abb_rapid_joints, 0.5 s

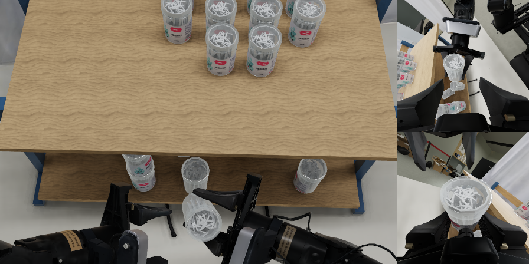R joints 38 80 -31 -37 -42 -8, 244 9 256, 46 88 -15, 77 -31 55, 47. L joints -29 61 -56 -39 52 97, 189 66 311, 31 -73 -61, -82 12 -56, 64. Camera 5 20 989, 45 -2 -89, -5 -100 0
T_ROB_R: MoveAbsJ [37.9,79.9,-31.3,-36.7,-41.8,-8.2], vmax, fine, tool0;
T_ROB_R: g_MoveTo 47.2;
T_ROB_L: MoveAbsJ [-28.6,61.3,-55.7,-39.3,51.7,97.4], vmax, fine, tool0;
T_ROB_L: g_MoveTo 63.9;

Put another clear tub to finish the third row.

T_ROB_R: MoveAbsJ [40.5,67.7,-39.2,-13.2,-10.5,-12.4], vmax, fine, tool0;
T_ROB_R: g_MoveTo 3.0;
T_ROB_L: MoveAbsJ [-30.6,57.8,-41.4,-41.0,26.3,82.5], vmax, fine, tool0;
T_ROB_L: g_MoveTo 64.5;
